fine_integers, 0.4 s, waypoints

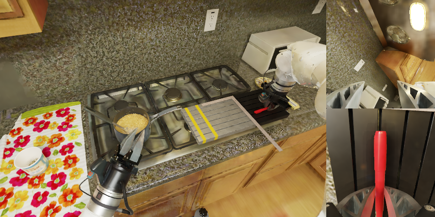R 477 -595 86, 12 -19 -97, 99 1 12, 10. L 430 10 243, 63 -65 43, -75 -34 57, 43. Camera 95 56 684, 65 -24 -72, -35 -94 0
47705,-59541,8648,20598,20652,-752,997,42969,1013,24287,12446,-719,14610,4312

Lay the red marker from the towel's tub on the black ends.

47616,-59633,8446,20612,20622,-798,471,42972,1008,24286,12447,-717,14608,4392
